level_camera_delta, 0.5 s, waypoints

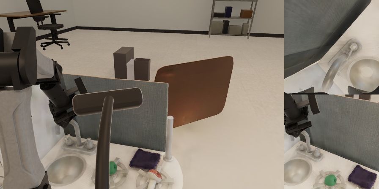R -320 445 667, 12 89 44, 47 34 -81, 70. Camera 616, 0 45 89, 100 0 0

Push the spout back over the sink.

R497551513500506497499
